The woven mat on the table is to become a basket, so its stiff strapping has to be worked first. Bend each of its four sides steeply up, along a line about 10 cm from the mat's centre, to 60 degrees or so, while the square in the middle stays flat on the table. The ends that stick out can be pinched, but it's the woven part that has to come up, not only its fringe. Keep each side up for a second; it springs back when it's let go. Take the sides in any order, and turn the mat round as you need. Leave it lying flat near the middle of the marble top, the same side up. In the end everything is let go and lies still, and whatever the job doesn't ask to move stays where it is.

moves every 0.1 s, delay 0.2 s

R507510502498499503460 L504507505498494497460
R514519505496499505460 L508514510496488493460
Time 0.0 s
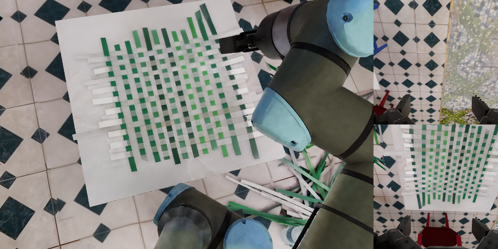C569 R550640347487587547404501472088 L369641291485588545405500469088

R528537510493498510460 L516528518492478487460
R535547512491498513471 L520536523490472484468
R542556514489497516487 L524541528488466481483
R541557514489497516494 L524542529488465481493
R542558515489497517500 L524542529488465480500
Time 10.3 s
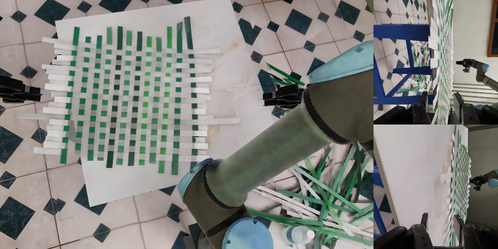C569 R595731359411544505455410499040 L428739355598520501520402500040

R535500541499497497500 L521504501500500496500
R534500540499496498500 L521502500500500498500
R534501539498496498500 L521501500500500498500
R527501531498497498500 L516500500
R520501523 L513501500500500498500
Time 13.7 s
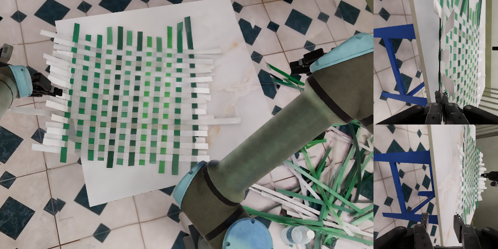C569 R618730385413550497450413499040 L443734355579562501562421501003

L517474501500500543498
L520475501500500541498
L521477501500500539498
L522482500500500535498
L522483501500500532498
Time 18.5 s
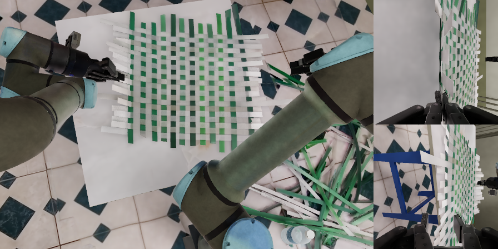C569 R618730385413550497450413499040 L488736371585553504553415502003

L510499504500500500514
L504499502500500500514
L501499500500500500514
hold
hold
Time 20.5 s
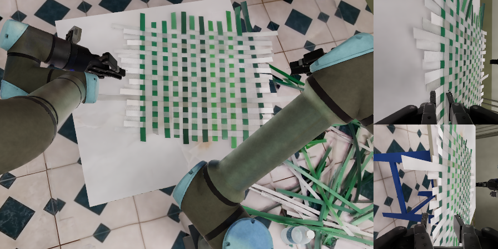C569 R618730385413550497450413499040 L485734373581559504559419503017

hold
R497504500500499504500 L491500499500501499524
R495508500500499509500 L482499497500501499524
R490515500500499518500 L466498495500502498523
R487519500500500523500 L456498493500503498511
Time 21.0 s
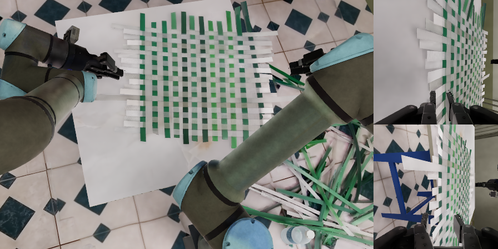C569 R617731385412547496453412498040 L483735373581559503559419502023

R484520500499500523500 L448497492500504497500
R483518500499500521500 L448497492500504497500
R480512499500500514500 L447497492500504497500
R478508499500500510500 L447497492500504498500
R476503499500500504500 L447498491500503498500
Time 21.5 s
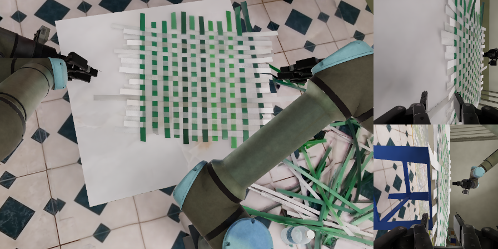C569 R611739385402517495483401499040 L462733370583556499556417500040

R477501500500500504500 L447499491499503498500
R481501499 L446500491499503497500
R486499500 L446499492500504497500
R493498500500500500460 L448499492500504497500
R497498501500500500460 L449499492500504498500
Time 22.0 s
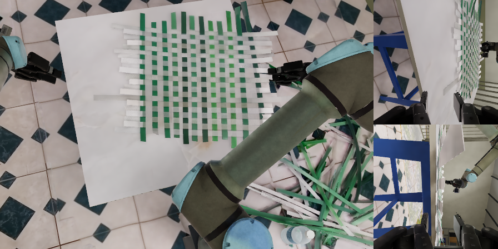C569 R601741384401509495491400499040 L438732366585552494552415497040

R501498501500500500462 L459500493499503498500
R501499501500500500479 L468501494
R500499500500500500495 L485502497
L493502498
hold
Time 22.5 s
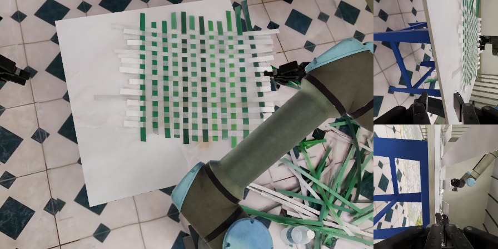C569 R600740385401509495491400499004 L419731363586550490550413495040

hold
hold
R501499501500501497497
R500498501500501495497
R500495500501501488497
R499493500501500484497
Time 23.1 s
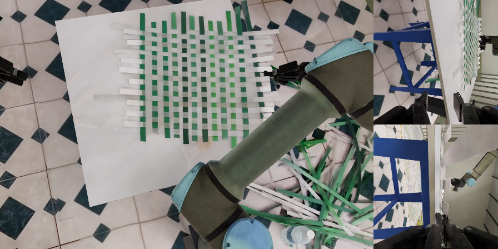C569 R599740385401511495490401499004 L418731363586550490550413495040

R498488499501500476497
R497486500501500472497
R495481499501500466497
R494479500502500463497
R490476499502500460497
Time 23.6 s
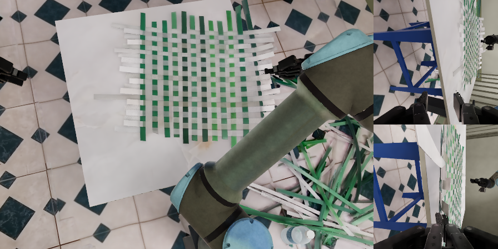C569 R599736385410543496457410498004 L418731363586550490550413495040

R489474499502500458497
R484474499501500457497
R482474499502501457497
R478476499502500458497
R477478498502500460497
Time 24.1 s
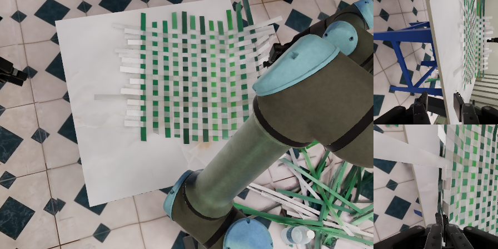C569 R594725384454589498411454496004 L418731362586550490550413495040

R476482499501500464497
R477485498501501467497
R479489499501500473497
R481492499501500477497
R487496499501500485497
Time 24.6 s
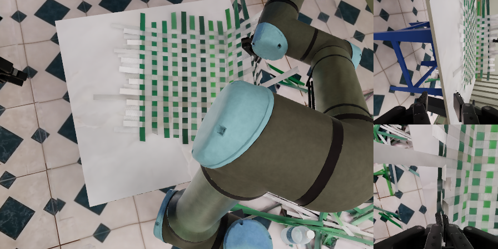C569 R583716384512599500401512496004 L418731362586550490550413495040

R491497499501500490497
R497500499500500496497
hold
hold
hold
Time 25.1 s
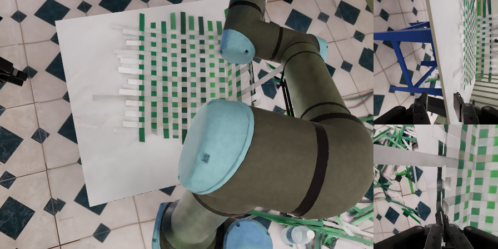C569 R579714384531595502405531496004 L418731362586550490550413495040

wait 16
R503501500500500503497
R505502500499500507497
R512505500499500515497
R516506501499500521497
R521511502499499529497
R521514504498497533497
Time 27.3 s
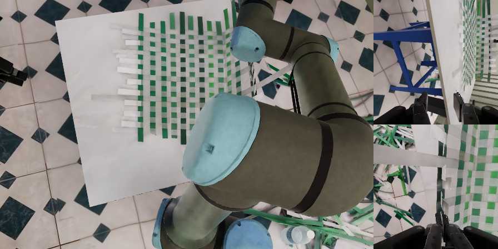C569 R581716384519598500402519496004 L418731362586550490550413495040

R515521507497494537497
R509524510497491538497
R496526515495487538497
R488527518494484536497
R473525522492481531497
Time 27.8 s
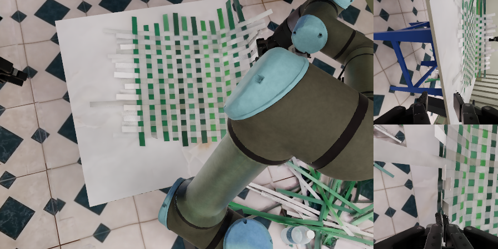C569 R588724386465593495407464488004 L418731362586550490550413495040

R465523523492479526497
R450516524493476518497
R443512523495474512497
R432505521498472505497
R428503519499471502497
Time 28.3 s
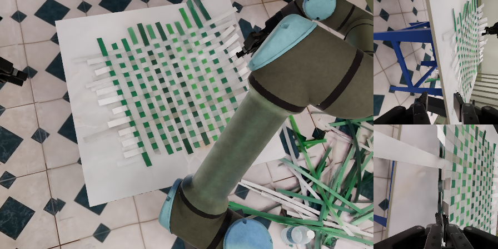C569 R573734396435569467438428470004 L418731362586550490550413495040

R421500515500471500497
R420501513500472500497
R419500508501472500497
R420501505501473500497
R423500500500474500497
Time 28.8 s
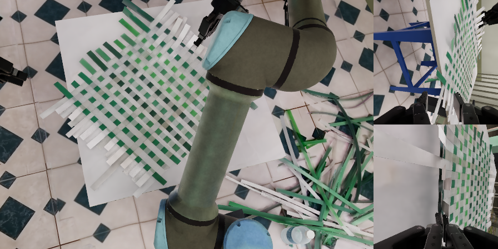C569 R538735404454567441459425448004 L418731362586550490550413495040

R426501498500476500497
R434501495500479500497
R440501494500481500497
R452500494500485500497
R460500494500487500497
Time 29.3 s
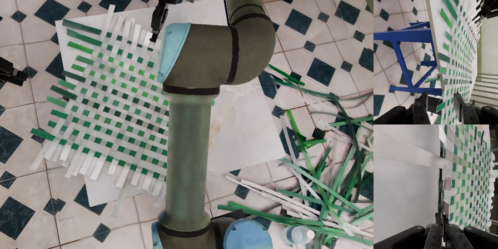C569 R505735404480567428482425436004 L418731362586550490550413495040

R474501495500491500497
R482501497500494500497
R492501499501497500514
R496500500501499500513
R500500500500499500513
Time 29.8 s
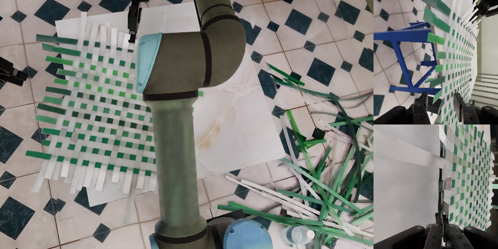C569 R491735401491567426492425434004 L418731362586550490550413495040

R500498500
hold
hold
hold
hold
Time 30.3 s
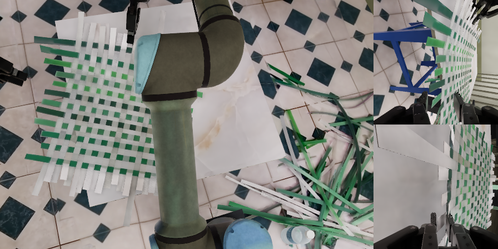C569 R490735401492567426493425434017 L418731362586550490550413495040

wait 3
R501497506502500500500
R501496511503500500500
R502493520506501499500
R504493525507501499500
R504494524507501499500
R503496519505500499500
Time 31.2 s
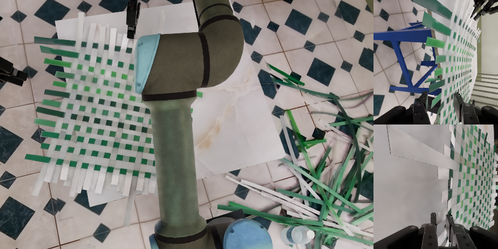C569 R490733406492570429492429430017 L418731362586550490550413495040

R501499509
R501500504
hold
hold
hold
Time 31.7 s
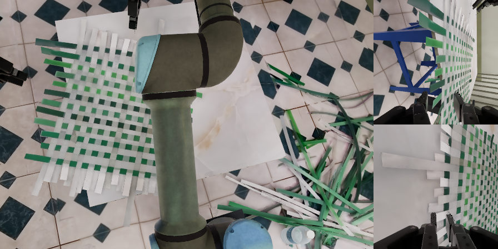C569 R491731412493574434491433426017 L418731362586550490549413495040

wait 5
R509500497499503501524 L503503499500501496500
R518500494499506501524 L505506498499501491500
R535498490498511502523 L508511497499501484500
R544496489499514503509 L510514497498500479500
R553497486498517504500 L513516496498501478500
R553497486498518503500 L514515496498501479500
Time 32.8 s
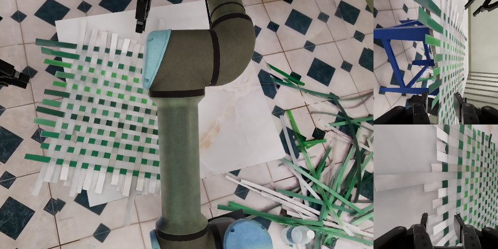C569 R499732409486573433486431429041 L420734361592538489537407496040

R554497486497518503500 L517510496499501485500
R554497486498518503500 L520507497499500490500
R555497486498518504500 L522503497499500495500
R555497486498518503500 L523503497499500497500
R554497486497518503500 L523501497500500498500
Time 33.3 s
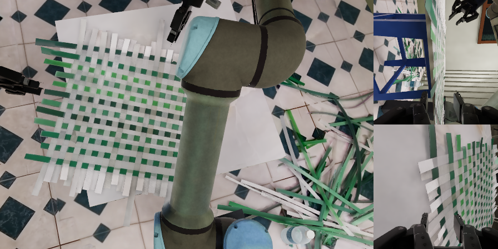C569 R524732403464569437471427438041 L428739360598513487513401498040

R554497486498518503500 L522500497500500498500
R554497486498518503500 L517499498
R555497486498518503500 L514499499
R554498486497517503500 L507498500501500499460
R555498486498518503500 L503498500500500499460
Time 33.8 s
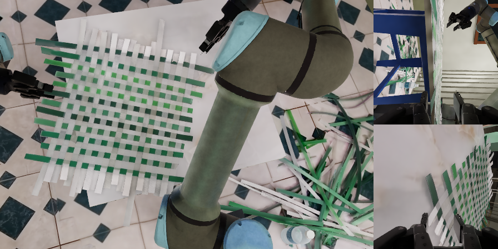C569 R549731396444564448458423451041 L437740358599509487509400499040

R554498486498518503500 L500498500500500500461
R555497486498518503500 L500500500500500500476
R555497486497517503500 L500500500500500500491
R555497486497518503500
R555498486497518503500
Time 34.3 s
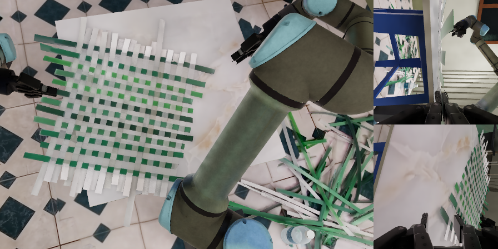C569 R574731390428559463451419468041 L438740358599509487508400499003

R554498487498518503500
R555498486498518503500
R554499486498518504500
R554498486497517504500
R552499487497517503500
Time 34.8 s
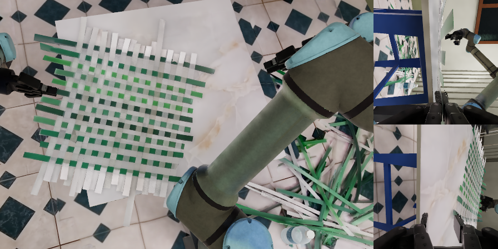C569 R600731384417554483448416486041 L438740358599508487508400499003

R542499490498514502500
R532500492499511502500
R516500496499505501500
R507500498
hold
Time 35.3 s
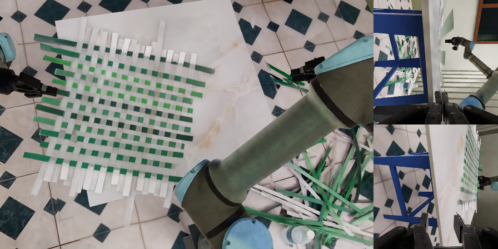C569 R619730379413550500450413500041 L438740358599508487508400499003

hold
hold
L501498500501500503497
L501497499501500506497
L502490499502500514497
L503484500503501520497
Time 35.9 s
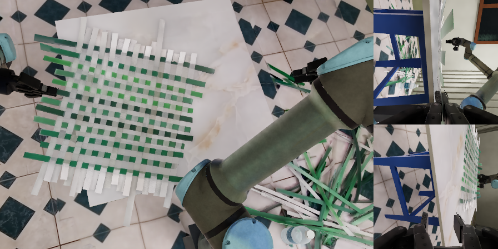C569 R620730378413550501450413501041 L438740358599510487510401499003

L507478500504500528497
L509475499504500531497
L513474498504500535497
L515474498504500536497
L519477498505500536497
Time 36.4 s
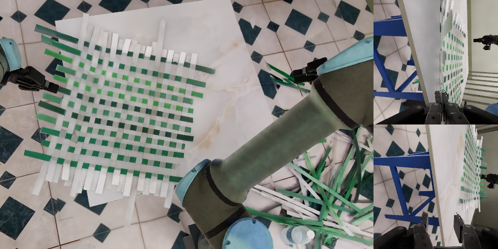C569 R620730378413550501450413501041 L441732358588547489546412494003

L519480498505500534497
L518485498504500530497
L517489497503500526497
L512494498502500518497
L508496498502500513497
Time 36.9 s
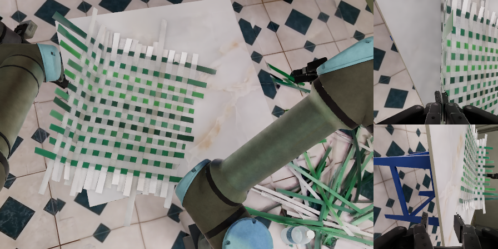C569 R620730378413550501450413501041 L449723357552585493584448489004

L503499499501500506497
hold
hold
hold
hold
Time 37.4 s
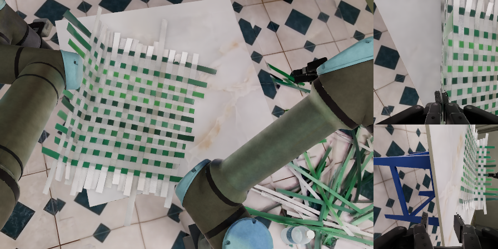C569 R620730378413550501450413501041 L452721357539592495591461488004

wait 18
L496503499499500496497
L493504500498500492497
L486509501496500482497
L482512501496500475497
L482518503496500467497
L487520505496499465497
L500521510496499465497
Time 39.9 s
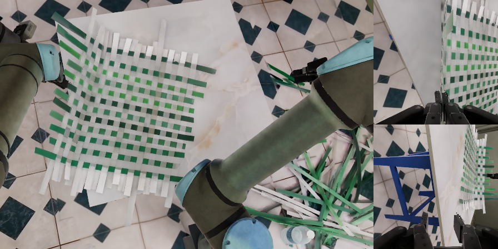C569 R620730378413550501450413501041 L447725357560579491579439490004

L511521513496498468497
L528516516497498476497
L537511518498498484497
L549504520500498493497
L555502522500497497497
